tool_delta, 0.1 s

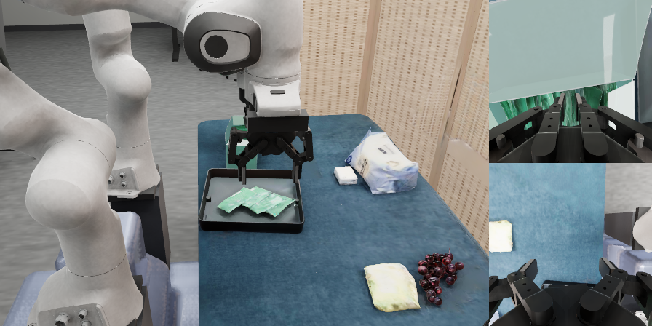R 42 419 683, -1 100 1, -100 0 -7, 85. L 20 619 1303, 1 100 1, -22 1 -98, 14. Camera 722, 0 49 87, 100 1 0

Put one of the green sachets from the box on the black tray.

L499508492502499498501
